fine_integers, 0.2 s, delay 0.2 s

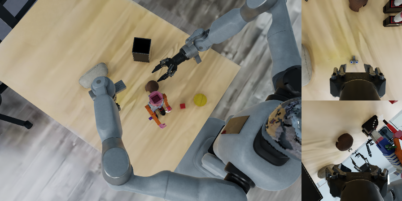R 479 -91 104, 34 90 -26, -66 43 62, 87. L 571 141 59, 0 -1 -100, -93 38 0, 57. Camera 251 250 1356, 14 -18 -97, -82 -57 -1
47935,-9119,10381,-5182,19847,12856,8725,57136,14059,5900,17496,-26010,35,5658

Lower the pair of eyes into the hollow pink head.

48131,-8875,10942,-2343,20009,13931,8780,57395,14196,5579,17509,-26151,-129,5710
